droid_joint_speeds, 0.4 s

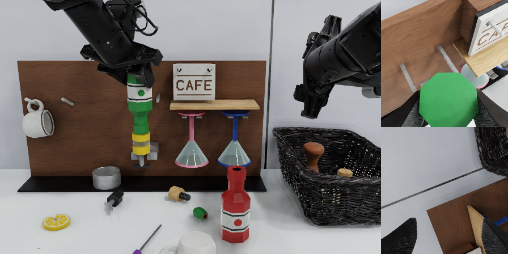R joints 22 98 -60 56 -23 57, 493 -186 250, 94 4 -33, -33 27 -90, 63. L joints -16 118 -108 -16 40 26, 545 113 237, 61 -36 -71, -52 -86 -1, 44. Camera -185 29 355, 96 -2 -28, -2 -100 0

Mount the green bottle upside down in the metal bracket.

[0.00, 0.00, 0.00, 0.00, 0.00, 0.00, 0.36, 0.01, 0.05, -0.09, 0.00, 0.04, -0.01, 0.67]
